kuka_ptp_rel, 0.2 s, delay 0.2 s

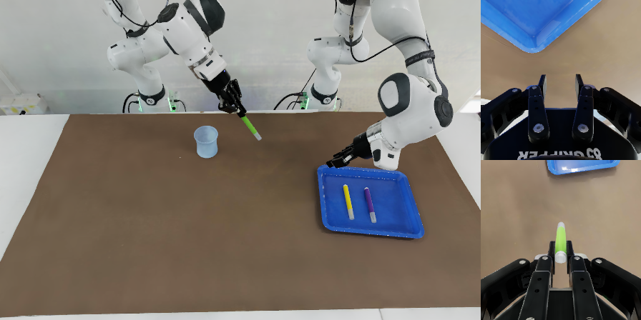R joints 31 -17 8 -131 34 140 -56, 408 -4 268, 15 54 -83, 96 -27 0, 15. L joints -8 9 2 -108 -25 100 -36, 527 294 162, -26 -41 -88, 69 -71 13, 42. Camera 1050 -31 878, -59 2 -80, 3 100 1

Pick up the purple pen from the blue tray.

R: PTP_REL {A1 -1.08, A2 -2.20, A3 0.09, A4 -0.24, A5 -3.50, A6 -4.56, A7 1.87}
R: GRIP(0.0)
L: PTP_REL {A1 0.13, A2 0.82, A3 0.12, A4 -0.04, A5 3.98, A6 3.02, A7 6.39}
L: GRIP(42.0)
